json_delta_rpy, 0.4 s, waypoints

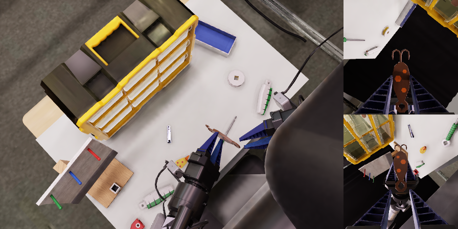R 103 -114 214, 49 76 -43, -63 -4 -78, 38. L 159 -80 165, 34 -91 -24, 63 3 78, 35. Camera 178 82 1016, 14 -14 -98, -71 -71 0

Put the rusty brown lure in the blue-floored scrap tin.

{"right": {"position": {"x": 9.5, "y": 15.7, "z": -10.0}, "rotation": {"roll": 0.1, "pitch": -0.1, "yaw": -0.1}, "grip": 0.36}, "left": {"position": {"x": -0.1, "y": -0.1, "z": 0.3}, "rotation": {"roll": -0.1, "pitch": 0.0, "yaw": 0.0}, "grip": 0.00}}
